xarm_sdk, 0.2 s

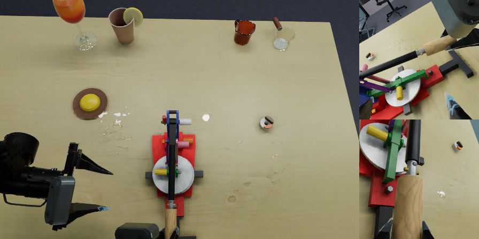R 203 7 88, 79 -37 -49, -9 -86 51, 24. L 280 139 148, -7 -94 -33, -87 21 -44, 69. Camera 158 -11 746, 42 0 -91, -1 -100 0
right.set_servo_cartesian([202.8, 7.4, 87.5, 133.9, -45.4, 30.3])
right.set_gripper_position(229)
left.set_servo_cartesian([280.3, 138.5, 147.5, -126.9, -56.9, -151.9])
left.set_gripper_position(665)

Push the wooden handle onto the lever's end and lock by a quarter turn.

right.set_servo_cartesian([210.4, 8.0, 90.7, 135.0, -46.0, 29.4])
right.set_gripper_position(0)
left.set_servo_cartesian([280.5, 138.6, 147.5, -126.8, -56.8, -151.9])
left.set_gripper_position(681)
